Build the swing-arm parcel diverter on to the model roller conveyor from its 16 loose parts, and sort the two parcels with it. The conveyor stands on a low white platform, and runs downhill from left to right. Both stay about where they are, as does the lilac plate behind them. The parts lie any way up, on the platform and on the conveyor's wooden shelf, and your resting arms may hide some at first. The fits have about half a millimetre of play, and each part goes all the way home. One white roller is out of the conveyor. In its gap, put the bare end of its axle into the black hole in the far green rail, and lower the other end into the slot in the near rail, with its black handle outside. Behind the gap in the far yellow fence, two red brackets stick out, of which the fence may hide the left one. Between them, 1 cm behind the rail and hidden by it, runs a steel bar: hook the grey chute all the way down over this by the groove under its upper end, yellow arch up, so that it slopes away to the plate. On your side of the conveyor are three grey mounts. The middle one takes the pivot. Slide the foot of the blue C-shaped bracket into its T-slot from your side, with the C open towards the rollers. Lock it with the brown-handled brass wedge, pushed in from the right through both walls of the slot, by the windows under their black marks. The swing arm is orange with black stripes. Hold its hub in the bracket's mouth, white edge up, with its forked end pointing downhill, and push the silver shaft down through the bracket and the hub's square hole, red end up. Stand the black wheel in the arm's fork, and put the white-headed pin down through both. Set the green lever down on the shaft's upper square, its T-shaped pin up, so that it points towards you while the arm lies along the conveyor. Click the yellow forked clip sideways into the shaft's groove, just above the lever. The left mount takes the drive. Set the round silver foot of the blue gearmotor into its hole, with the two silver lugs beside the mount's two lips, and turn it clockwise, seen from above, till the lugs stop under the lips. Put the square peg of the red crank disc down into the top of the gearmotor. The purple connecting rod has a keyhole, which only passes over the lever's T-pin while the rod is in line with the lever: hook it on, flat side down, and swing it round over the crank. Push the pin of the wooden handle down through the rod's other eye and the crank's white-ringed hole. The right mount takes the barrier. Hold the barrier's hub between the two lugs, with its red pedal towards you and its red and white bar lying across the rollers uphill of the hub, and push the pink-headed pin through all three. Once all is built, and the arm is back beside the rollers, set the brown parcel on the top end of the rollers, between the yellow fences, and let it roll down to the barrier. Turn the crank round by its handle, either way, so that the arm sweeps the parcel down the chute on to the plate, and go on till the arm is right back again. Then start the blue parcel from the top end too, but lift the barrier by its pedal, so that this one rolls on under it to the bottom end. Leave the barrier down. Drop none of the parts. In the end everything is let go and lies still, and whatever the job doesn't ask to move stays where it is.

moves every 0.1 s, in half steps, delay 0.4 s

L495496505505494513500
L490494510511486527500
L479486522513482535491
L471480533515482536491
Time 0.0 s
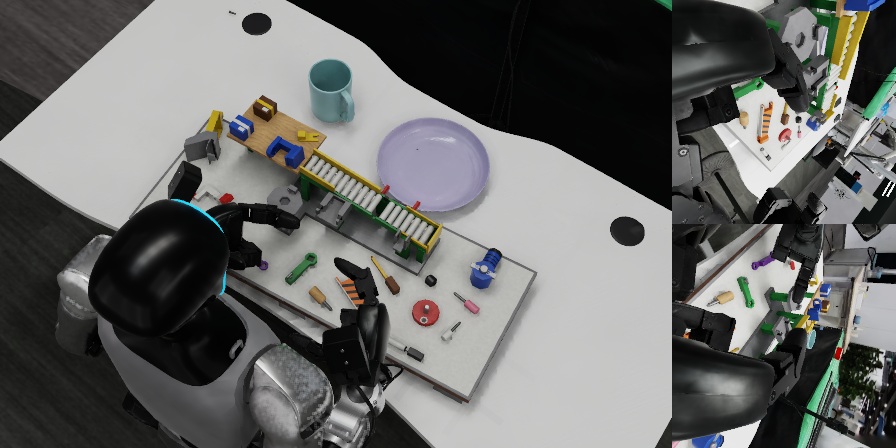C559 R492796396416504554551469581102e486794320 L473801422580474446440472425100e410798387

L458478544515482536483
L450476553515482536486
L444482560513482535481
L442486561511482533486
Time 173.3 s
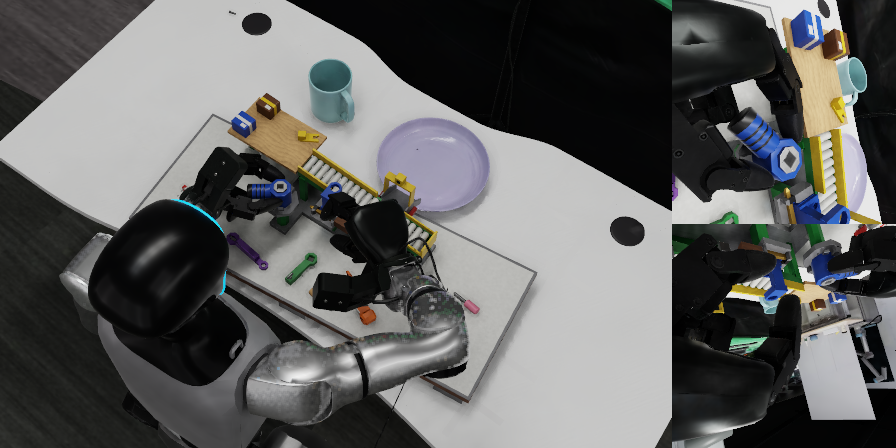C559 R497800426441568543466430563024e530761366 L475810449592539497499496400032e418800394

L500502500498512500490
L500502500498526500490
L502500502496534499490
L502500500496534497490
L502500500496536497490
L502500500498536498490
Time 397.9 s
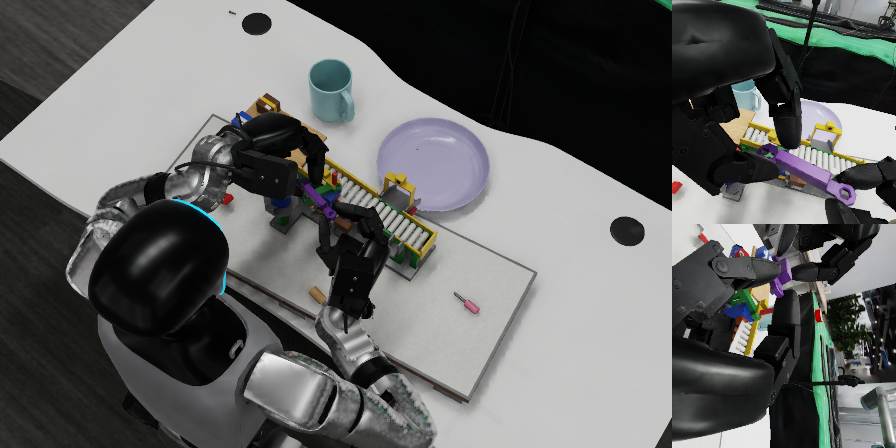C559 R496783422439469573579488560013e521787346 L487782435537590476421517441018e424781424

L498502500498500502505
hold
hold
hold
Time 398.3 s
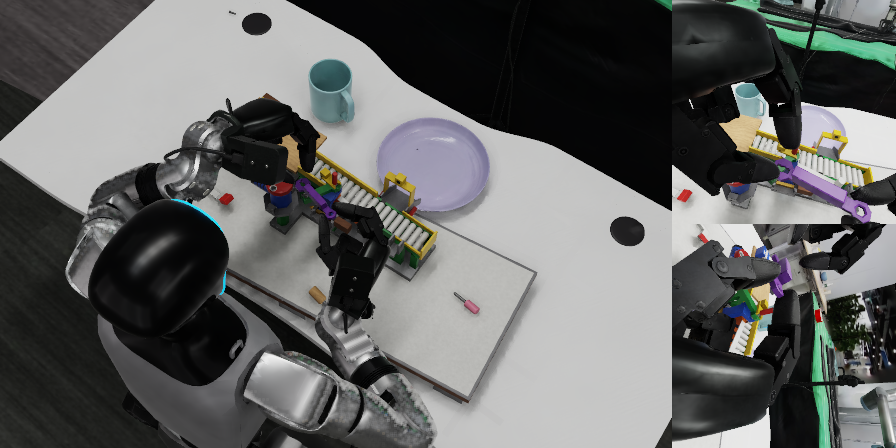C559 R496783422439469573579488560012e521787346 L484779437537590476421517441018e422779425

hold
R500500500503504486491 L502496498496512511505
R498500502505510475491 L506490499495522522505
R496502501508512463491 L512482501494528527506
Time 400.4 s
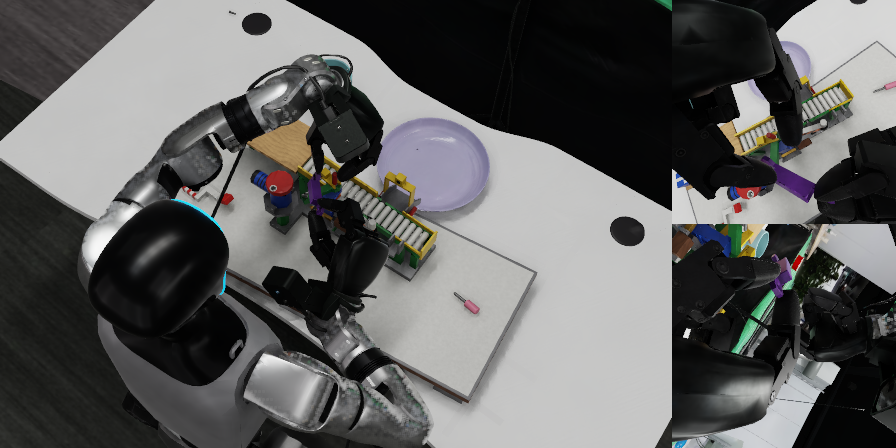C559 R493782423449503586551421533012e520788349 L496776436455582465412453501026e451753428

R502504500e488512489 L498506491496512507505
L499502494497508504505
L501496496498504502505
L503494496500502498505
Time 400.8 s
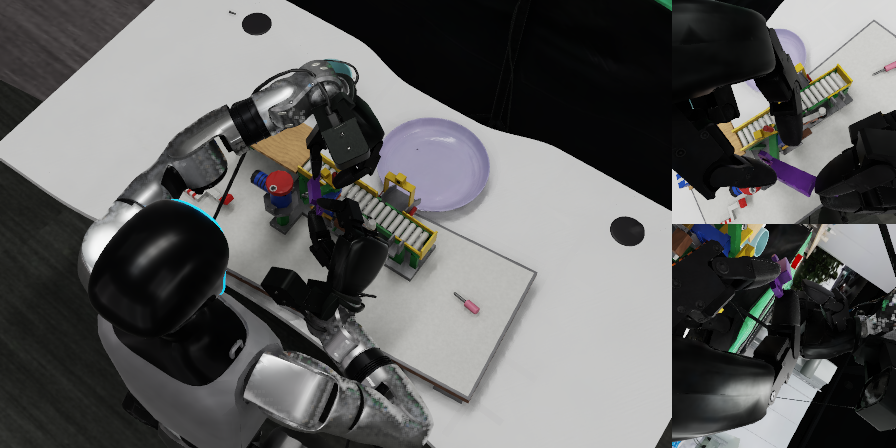C559 R493782423449503586551421533012e520788349 L494779435449579467415447506026e452753427

L503494496500500498505
L505494497
L502496498
L502496498
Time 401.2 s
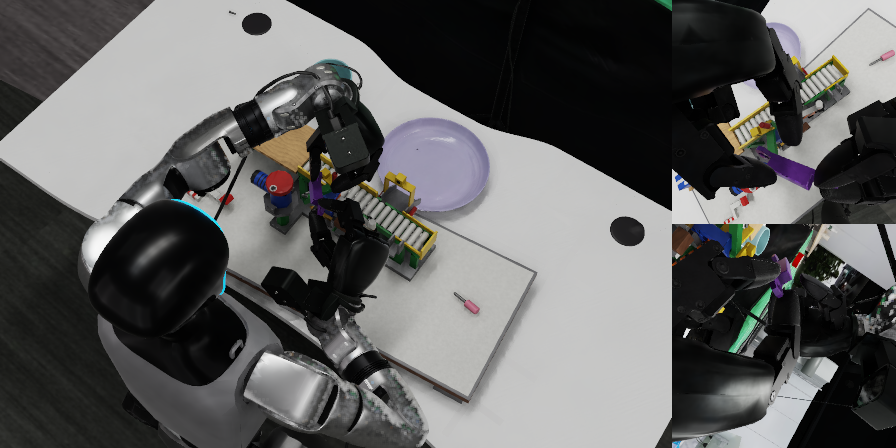C559 R493782423450503587551421532012e519789348 L494780435445577468417445509026e453754427

L502496498
L502496498
hold
hold
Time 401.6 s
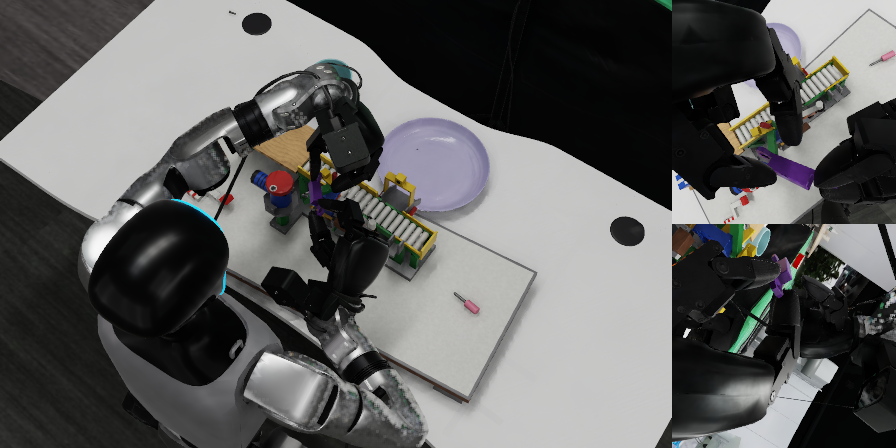C559 R493782423450503586551421533012e518789348 L494780434445577468417445509026e453753427

hold
hold
L492508498
L487514495
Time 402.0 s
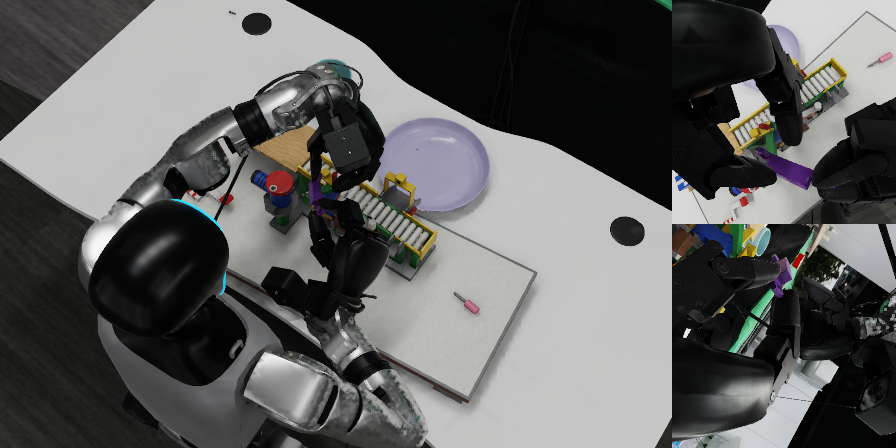C559 R493782423450503587551421533012e518789348 L494779434446578468417446510026e453753427

L487516493500498498500
L489516494
L491514496
L491514496
L491514496
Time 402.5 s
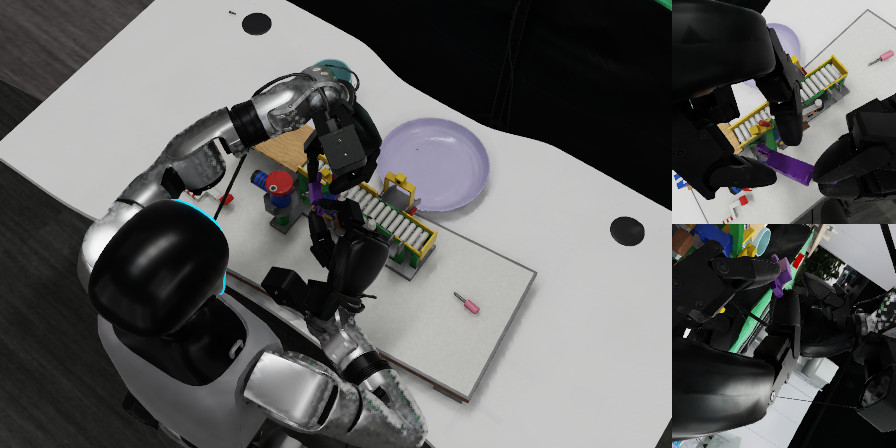C559 R493782423450503587551421533012e518789348 L493781434446578468416446509026e451755428

L491516496
L494512499
L498508502502500500493
L500504502502498500493
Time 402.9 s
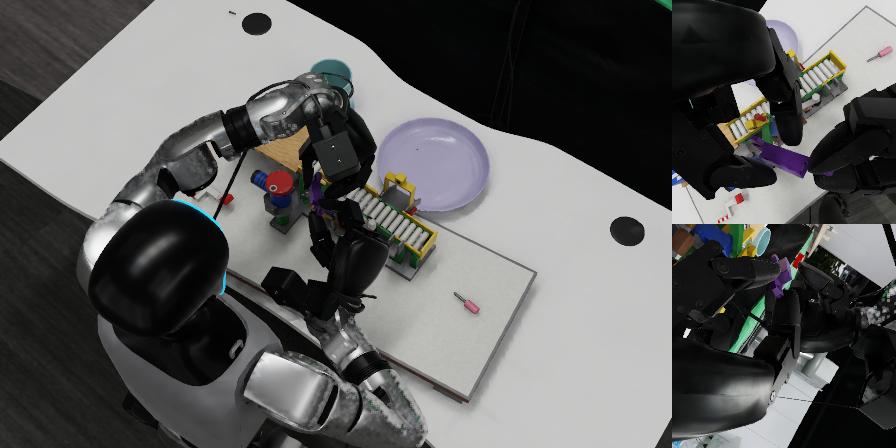C559 R493782423450503587551421533012e518789348 L491783432447578468416447510026e448758429

L498504502
L498504502
L497504504
hold
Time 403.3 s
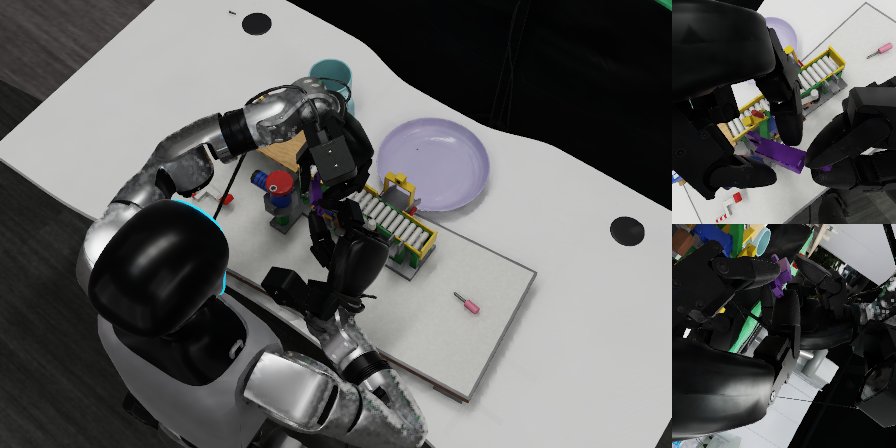C559 R493782423450503587551421533012e518789348 L491784432447579468416447509025e447759429

hold
L500500500500500500478
L500500500500500500478
L500500500500500500487
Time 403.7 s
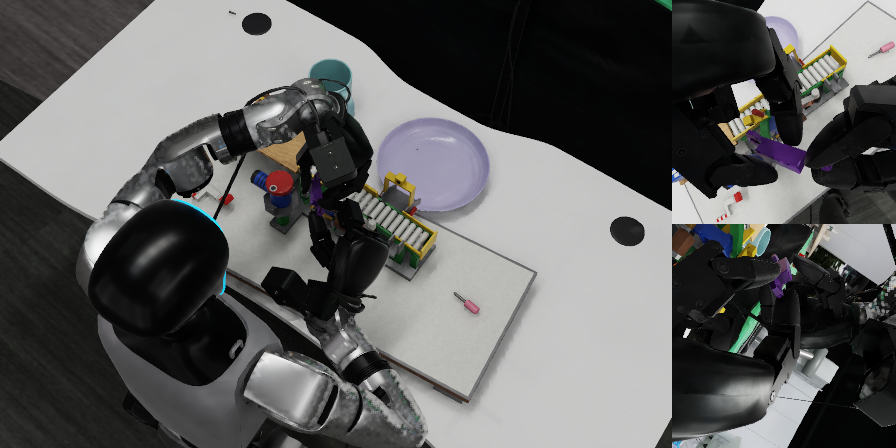C559 R493782423450503587551421533012e518789348 L490784432447579469416446509024e447759429

L500500500500500500489
L500500500500500500489
L500500500500500500489
hold
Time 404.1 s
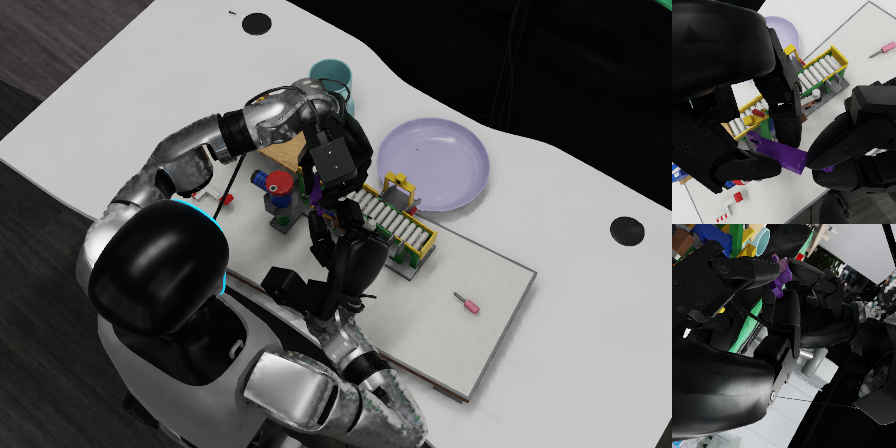C559 R493782423450503586551421533012e518789348 L490784432447579468416447508014e447759429

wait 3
R500500500500500500521
R500500500500500500521
R507502495500500500514
R515504489500500500510
R517504487500500502508
R517502489502498502507
R514502491502498502506
R514502491502500502505e497502483
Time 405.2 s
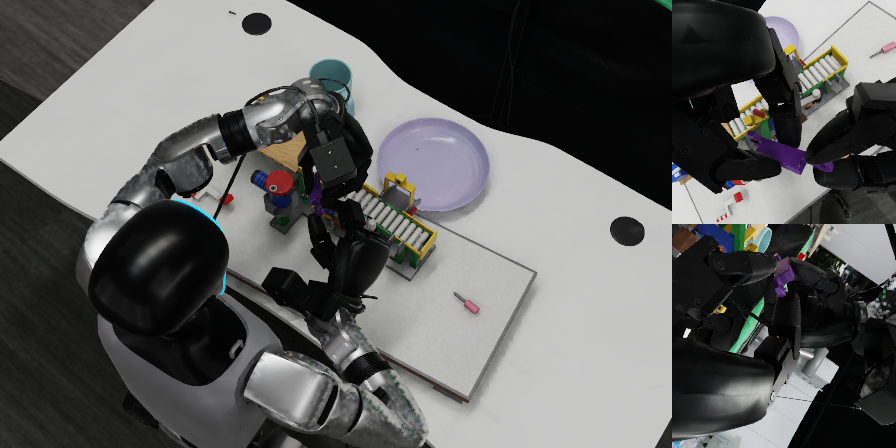C559 R494783422450504587551421533021e519789347 L490784432447579469416447508014e447759429

R514502491502500502505e497502483
R514500491502500500505
R509496494
R505498497
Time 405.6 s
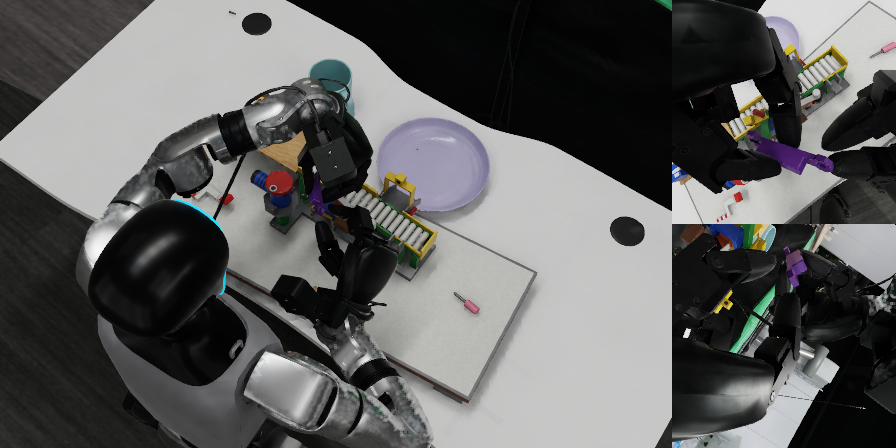C559 R497784421450504586551421534023e520788345 L490784432447579469416447508014e447759429

hold
hold
hold
hold
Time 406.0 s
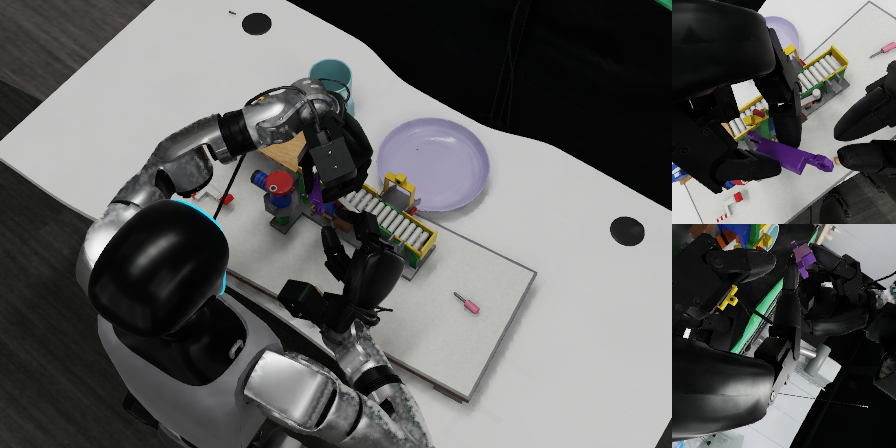C559 R498784419450504587551421533024e520788343 L490784432447579469416447508014e447759429

R520486492498498500500 L494496501509510508490
R540472486496498499500 L489492504518522514490
R546464485484490497500 L478486508525530518490
R539464488475482495500 L467482511526530520490
R536468493467480493500 L458478514526530520490
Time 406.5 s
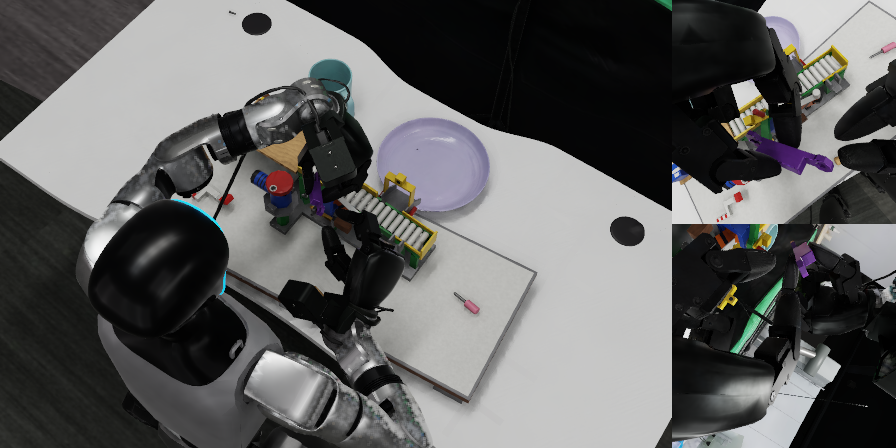C559 R499784419450505586550420534024e521786342 L490784432446578470417446509014e447758430

R533468497464480495500 L456476513526532520490
R534474503464480495500 L454476515526532520490e476466509
R536478505465480493500 L454476515526532520490e474462509
R535482509465480493500 L457482509522532521490
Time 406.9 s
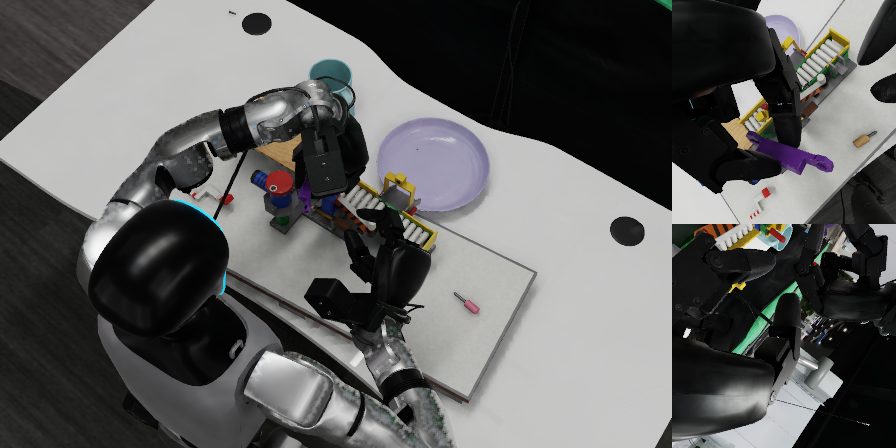C559 R508780416444521580542424550024e527776337 L485781434434574492425435514014e446755430

R537484510463482490500 L464490507520534521490
R536490516463484490500 L470494508520534521490
R537494518463484490500 L474496509522532521490e487472501
R532500523463484490496 L482502508522532521490e494472499
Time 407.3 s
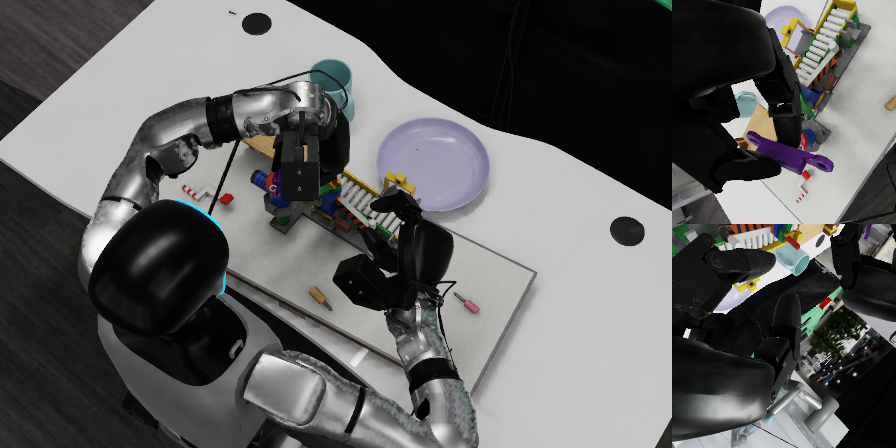C559 R512776417435541564529436571024e531765337 L477777437426565517437424516014e442750432

R528506524461484492500 L484512507520530523490
R525510528461486490500 L495526503518532522490
R522512529461486490500 L504528503522532521490
R520516533462486488500 L510534502522532521490e524496493
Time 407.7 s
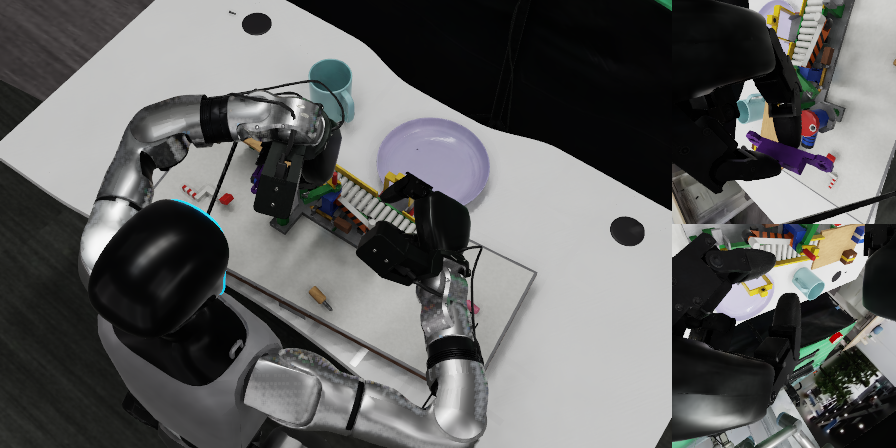C559 R516775420431558543514453587024e533761342 L472775439425551541450415515014e441748432

R517518534462486488500 L512540501522530523490e531498490
R515520534462486488500 L516546501522528523490
R513518533462486488500 L518550502522528523490
R512508521477492491500 L511532504516516513490
